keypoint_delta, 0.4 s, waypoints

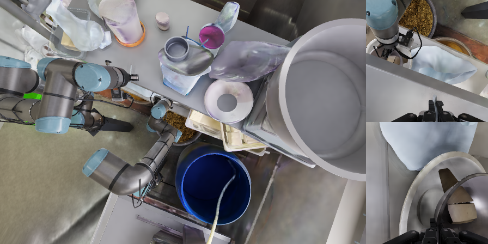R -70 1081 289, 23 82 52, 31 -57 76, 4. L -251 689 273, 0 93 38, -100 0 2, 5. Camera 1187, 0 100 9, 100 0 0

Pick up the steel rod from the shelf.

R504510512497504492494511486 L500500500505500500495500500
